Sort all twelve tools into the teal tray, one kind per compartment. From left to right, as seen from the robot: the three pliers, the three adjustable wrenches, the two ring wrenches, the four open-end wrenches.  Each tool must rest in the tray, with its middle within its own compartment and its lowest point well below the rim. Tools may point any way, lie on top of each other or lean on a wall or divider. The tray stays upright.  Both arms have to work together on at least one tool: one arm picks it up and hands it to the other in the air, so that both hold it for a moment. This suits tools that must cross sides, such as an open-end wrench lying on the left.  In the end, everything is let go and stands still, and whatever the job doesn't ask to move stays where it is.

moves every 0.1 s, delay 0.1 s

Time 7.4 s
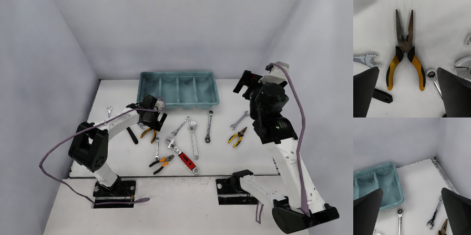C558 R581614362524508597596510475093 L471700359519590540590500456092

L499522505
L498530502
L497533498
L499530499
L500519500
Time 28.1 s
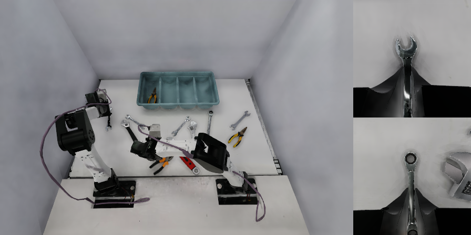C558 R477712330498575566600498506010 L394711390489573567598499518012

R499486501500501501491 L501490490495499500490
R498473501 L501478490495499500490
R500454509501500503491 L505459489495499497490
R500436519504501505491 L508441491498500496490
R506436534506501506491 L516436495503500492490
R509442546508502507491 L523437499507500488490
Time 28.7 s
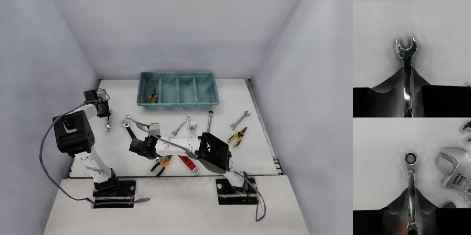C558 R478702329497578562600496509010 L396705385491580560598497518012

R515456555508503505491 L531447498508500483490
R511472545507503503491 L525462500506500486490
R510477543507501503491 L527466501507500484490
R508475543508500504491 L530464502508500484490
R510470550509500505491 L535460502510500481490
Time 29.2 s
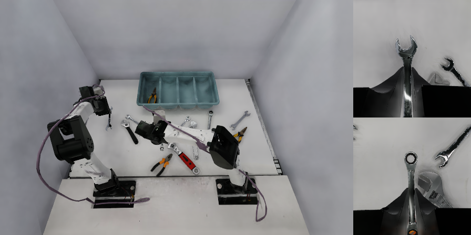C558 R484694340499578562600495508010 L403698382502580560597484519012

R507471546510502507491 L530462503510501485490
R508471549510502507491 L533464501509501484490
R508472548510502507491 L537470497507502482490
R510470553510501507491 L542472494506502479490
R506472546510502507491 L536474496506502483490
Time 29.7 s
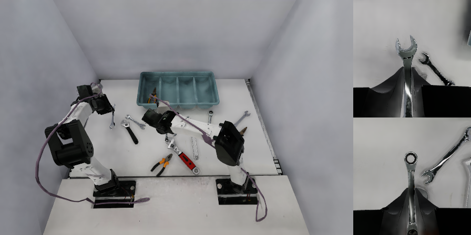C558 R491690352498578562599495510010 L412691380515575564592465519012

R507469549511502507491 L536471496507502483490
R506466550512501508491 L538469496507502482490
R507462556512501508491 L542468494507502480490
R503463550513502509491 L535470498507502483490
R506462554513503509491 L535469498508502483490
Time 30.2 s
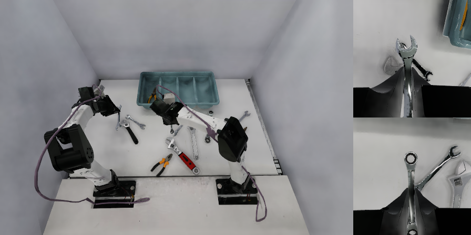C558 R498686364498578563599494510010 L422687377528571565584450519012

R507466554513502508491 L536468499509502482490
R510466559512501508491 L540467496509503479490
R506469552512502507491 L534467499509503483490
R509474555512502506491 L534465500510503482490
R508481555511502505491 L535465500510503482490
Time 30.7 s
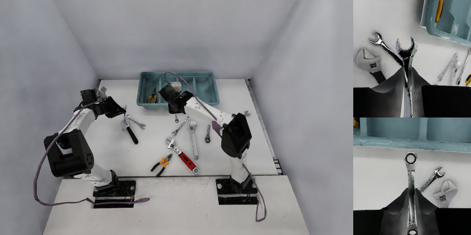C558 R504680377495576565599497510010 L430683375539564566574436519012

R510485560511501505491 L540464496510503480490
R508489553510502504491 L534466498509503483490
R512492556510503504491 L534464499510503482490
R511491557510502504491 L534463499510503481490
R512490563511502504491 L539464495509503479490
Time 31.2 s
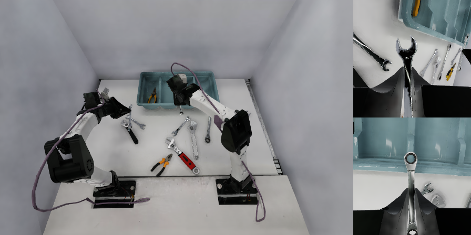C558 R509678388493575565599498512010 L440679372549555568562423518012

R510490555511503504491 L532465497509503483490
R514490556511503503491 L532463497510503483490
R514490557511502503491 L533462497510503482490
R516489563511502503491 L538462493510504479490
R515491554510503503491 L532464495510504483490
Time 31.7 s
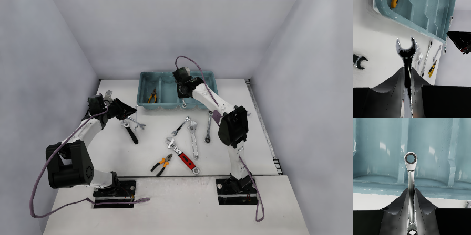C558 R514678402491573567599500513010 L450675370557544569547413516012

R517501551508503502491 L531461495510504482490
R517510549506503501491 L532459495511503481490
R516515553506502501491 L537459492511503479490
R514527547505503501491 L538462492511504478490
R514536539503503500491 L535463494511503478490
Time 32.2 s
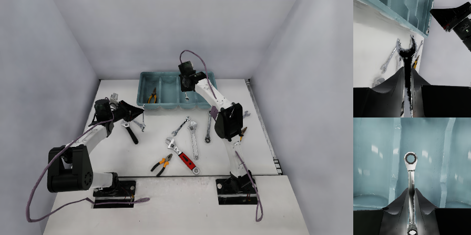C558 R518681414491573568599500513010 L459672367564533570532406515012

R509539532503503501491 L533464496511502479490
R503526529505503502491 L524468498510502484490
R502527530506503502491 L521476502510501485490
R503530531506504502491 L519484504509499485490
R504527532507504502491 L518488503508499486490
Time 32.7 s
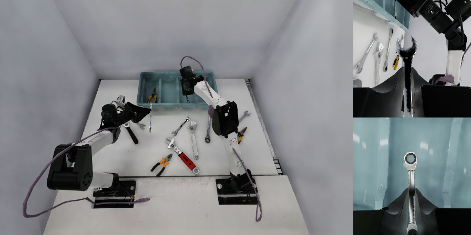C558 R520697416491579561599500514010 L469668366570516569513401510012

R505528531507505502491 L517487502508500487490
R506528530508505502491 L513480504510499488490
R506529528508505502491 L509477504511499490490
R507533525507505502491 L506478501510499493490
R507524523507505502491 L504478500509499495490
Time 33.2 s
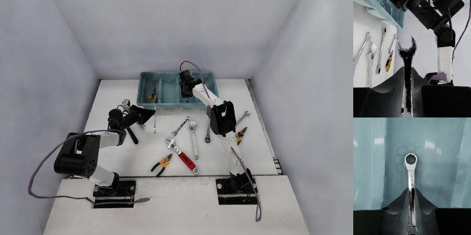C558 R519707418491579560599500515010 L474671366571509569504401510012

R507513524509505502491 L503478500508499496490
R508509522508505501517 L503481500507500496490
R509509521507505501517 L503482499506500496490
R509508519506505501515 L503483499506500497490
R509508520506505501500 L503484499506500497490
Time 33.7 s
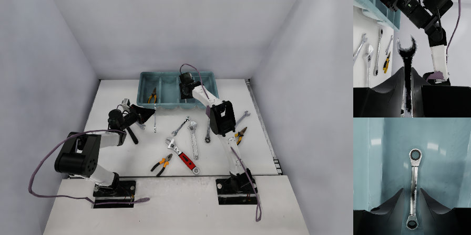C558 R519708419490578562599501515026 L474670367571507570502400508012

R509508520506505501500 L503484499506500497490
R509508520506505501500 L503484499506500497490
R509508520507505501500 L503484499506500497490
R509493518508505501500 L503485499505500497490
R509478515509505501500 L503485499505500497490
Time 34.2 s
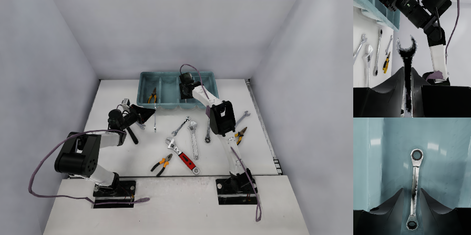C558 R520709420490578562599501514026 L474670367571507570502400507012

R507462512510504501500 L503486499505500498490
R506447510511504501500 L503487499505500498490
R506433508512504501500 L502487499505500498490
R506435510513504501500 L502487499505500498490
R505429509514504503500 L502488499505500498490
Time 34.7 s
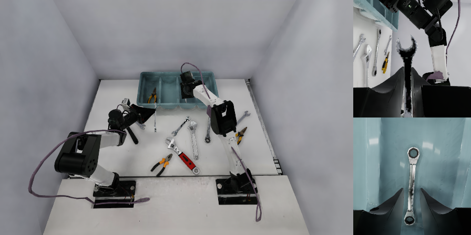C558 R521703418491578562599501514026 L474669367571506570502400507012

R504426507514504504500 L502488499504500498490
R503423503514504505500 L502488499504500498490
R503432504513504505500 L502489499504500498490
R499436495512505510536 L502489499504500498490
R495441485510505515536 L502489499504500498490
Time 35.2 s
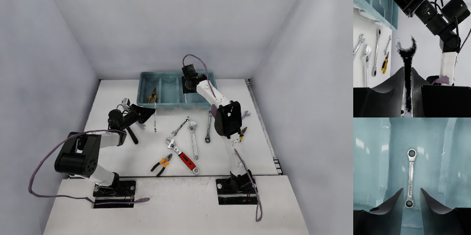C558 R521689417489575566599502514031 L474669367571506570502400506012

R493449480507504518526 L502489499504500498490
R486453476507504524500 L502489499504500498490
R481457476508504528500 L502490499504500499490
R483467483507504524500 L501492499503500499490
R480466483507503526500 L500494499
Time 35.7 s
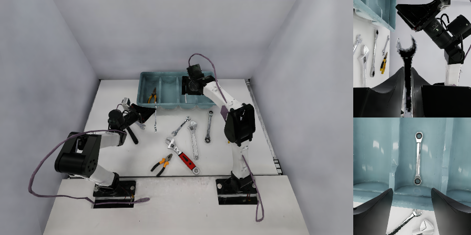C558 R521680401478575563598520510061 L474667367571503570500400504012

R478464483508503529500 L500495499
R482469486507503525500 L500496499
R481464483508503527500 L500496499
R478459484509504529500 L500496499
R482466486508503525500 L500496499
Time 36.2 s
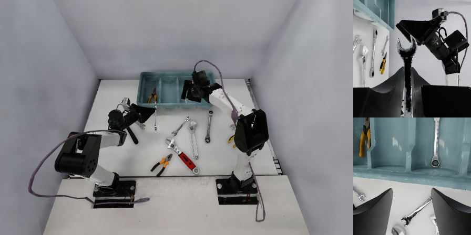C558 R517677390463569562591542507061 L474667367571503570500400504012

R480463483507503527500 L500496499
R479461482507503529500 L500496499
R483467485507503525500 L500496499
R482465481506502527500 L500496500
R480461480507503529500 L500496500
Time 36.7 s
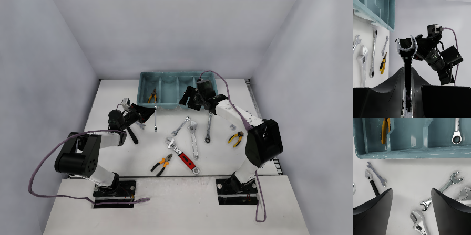C558 R513674378450561561579562503061 L474667366571502570500400503012

R483466484506503525500 L500498500
R482464480506502527500
R481461479506502529500
R485467483506502525500
R482467480505502527500
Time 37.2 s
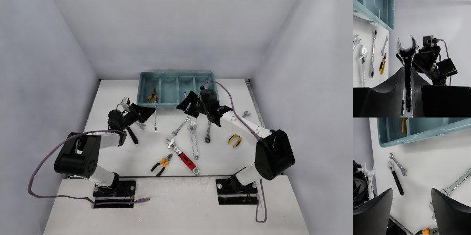C558 R510672365438551560563578499061 L474666366571502570500400503012

R480465483506503528500
R483470484506503526500
R482473488506503524500
R482472495508503523500
R483474497508504521500
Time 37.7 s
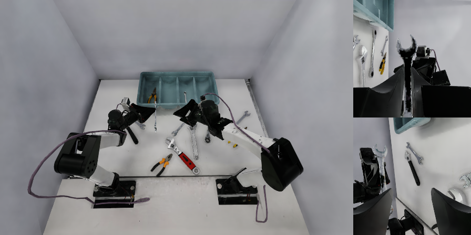C558 R504671356429539559546589497061 L474666366571502570500400503012

R486476499507504519500
R489475503508505517500
R491476506508505515500
R492480506507505513500
R492483506506505512500
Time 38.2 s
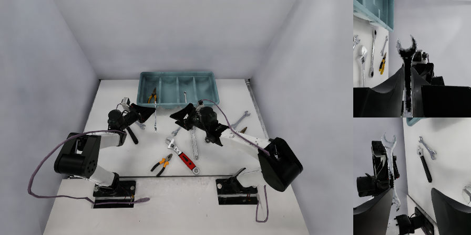C558 R500670353425530559535593497061 L474666366571502570500400503012

R493487506506505512500
R494490506505505511500
R496490508505505509500
R498486509505505508500
R499484510506505507500
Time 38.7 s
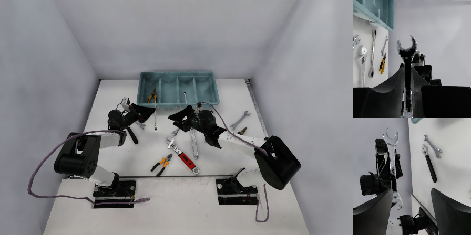C558 R497670351424525560530595498061 L474666366571502570500400503012

R500485509505504507500
R500486509505504506500
R500487508505504506500
R500487508505504506500
R500487508505504506500
R500487508505504506500
R500487508505504506500
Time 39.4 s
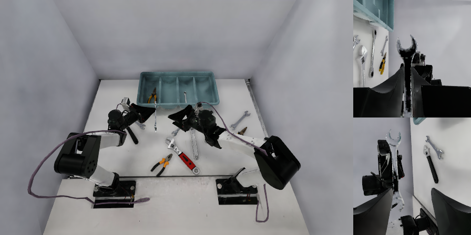C558 R497670352424524560529596498061 L474666366571502570500400503012

R500488508504504505500
R499490506504503504500
R499491504503502503500
R499492503503501503500
R499493502503500503500
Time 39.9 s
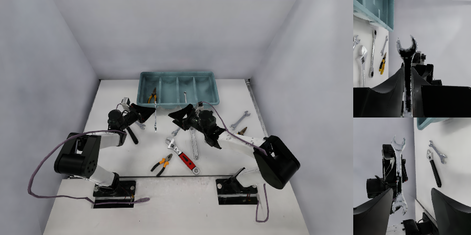C558 R498668353425521563527596499061 L474666366571502570500400503012

R499494502503500502500
R499494502502500502500
R499495501
R499495501
R499494501502500502500
R499494501
R499495501
R499495501502500502500
R499495501503500502500
R499495501503500502500
R499495501
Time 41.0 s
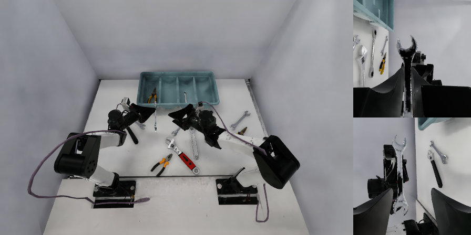C558 R498668353425520563526597499061 L474666366571502570500400503012

R499494502
R499494502
R499495501
R499496501
R499496501
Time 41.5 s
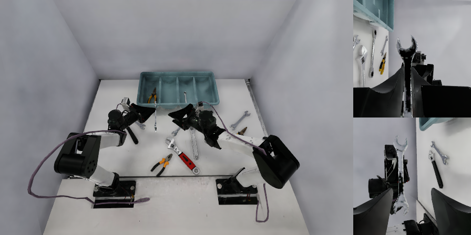C558 R497668354425519563525597500061 L474666366571502570500400503012

R500496501
R495496500501500504500
R490496499501500507500
R481495497500500512500
R476493496500500516500
R471489497500501518500
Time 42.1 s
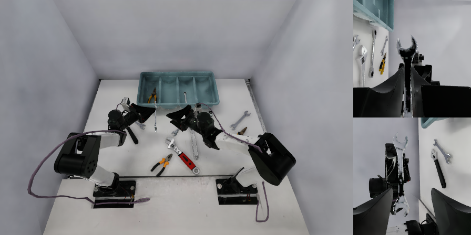C558 R493670352424516562519598498061 L474666366571502570500400503012

R471484498501502519500
R479481501503502516500
R482477503504503513500
R485475506505503510500
R483475506505502508500
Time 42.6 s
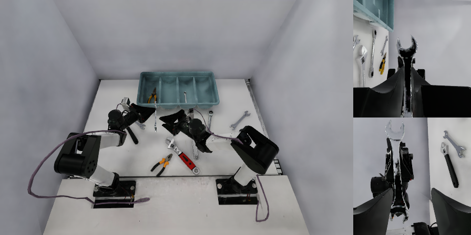C558 R484672350423509563508600496061 L474666366571502570500400503012

R482477506504501507500
R486479506504501506500
R488481506503502505500
R488482505503501505500
R486482505503501504500
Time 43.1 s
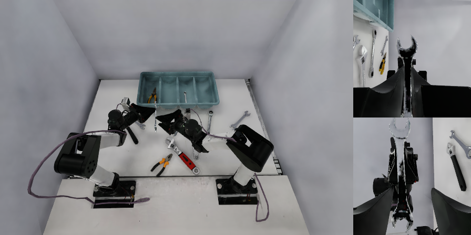C558 R480670350423506563505600497061 L474666366571502570500400503012

R486483505503501504500
R489484505503501504500
R493485505503501503500
R495486505503501503500
R496484505503501503460
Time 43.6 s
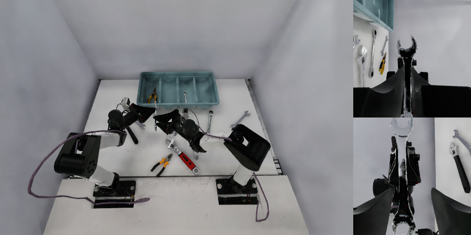C558 R477670350423506564505600497061 L474666366571502570500400503012

R496484505503500503460
R495484504503500503460
R496489504502500502477
R496491503502500501482
R497494503501500500487
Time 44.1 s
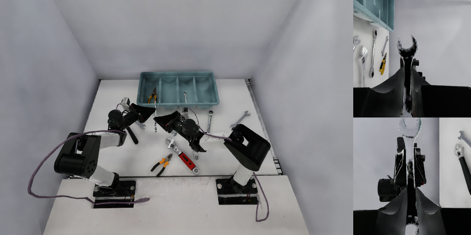C558 R477668351423503564502600498014 L474666366571502571500400503012

R497494503501500500487
R497494503501500500487
R497494503
R497494503
R497494503
R497494502
R498494502
R498494501 L501499498
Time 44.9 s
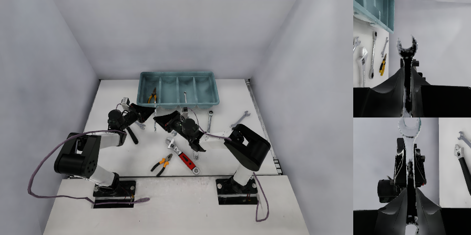C558 R477667351423503564503600498014 L474666367570502571500400503011

R498494501 L501499498
R498495501 L501499498
R498495501 L501500498
R498495501 L501500498
R498495501 L501500498
R498495501 L501500498
R498495501 L501500498
R499495500 L502500498
R499496500 L502501497
R499496500 L502501497
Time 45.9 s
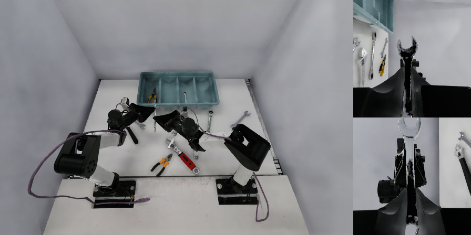C558 R476667352423503564503600498014 L474666367570502572500400503011

R500496500 L502501497
R499496500 L502501497
R500497500 L503501497
R500496500 L503501497
R500497499 L502501497
R500497500 L502501497
R500497500 L502501497
R500497500 L503501497
R500497500 L503502497500502500530
R500497500 L502501497500502500530
R500497500 L502502497500502500527
R500497499 L499504501
R500497500 L498504503498498501500
R500498500 L497505504498497501500
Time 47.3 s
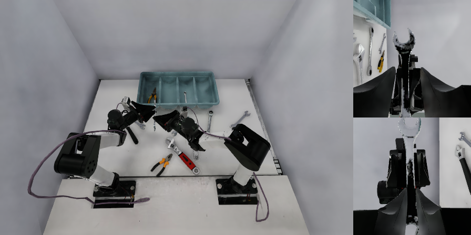C558 R476667352423503564503600498014 L475665365573500568499400501040

R500497500 L497506505498496501500
R512495501502500501490 L485507502498496501500
R524493502 L474507499497496501500
R535494509503500497490 L462509491498498504540
R545494516503500492490 L455513485499498506540
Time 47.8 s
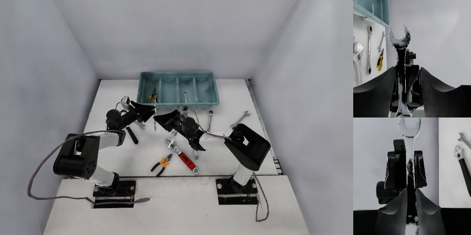C558 R478667353424504564504600498014 L473662365574498567499400499046

R539491514504499492490 L463521481496500507533
R534497515503497486490 L483529477497504512506
R529506515501495481490 L498534475498507516500
R521509512500495482490 L504534478497507515500
R523504517501496482490 L506536478498506516500
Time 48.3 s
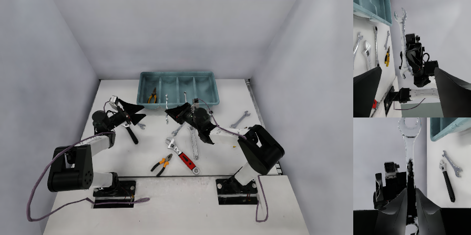C558 R494667364427515566520598500014 L463660357577500564509401488084

R525502519502496480490 L507539478498506518500
R522501515502496483490 L506538481497505516500
R526500519502497482490 L507537479498505518500
R527504519501496480490 L508538478499506519500
R522505514500496482490 L506535482498505517500
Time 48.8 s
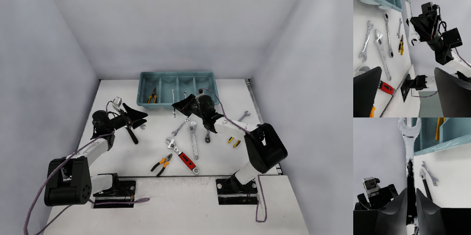C558 R502668374430529566540592502014 L467665350582510556525405480084

R525506519501496481490 L506533481499505518500
R527516520499497478490 L506533481500506520500
R523520515497496481490 L505529484500505518500
R527519519497498479490 L504528483501505519500
R529519520497497478490 L503531483502504521500
